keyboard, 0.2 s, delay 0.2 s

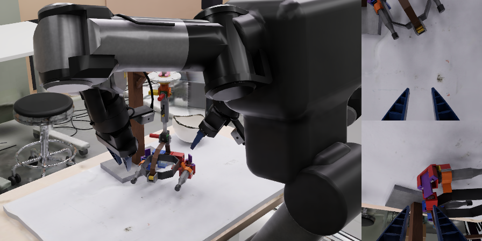R 44 636 1310, -48 85 21, -38 1 -92, 33. L -145 591 1094, 13 92 38, 71 18 -68, 29. Camera 768, 0 40 92, 100 0 0

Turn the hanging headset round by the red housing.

R> d9 r1 w9 L> d4 w5 e2 j1 x1
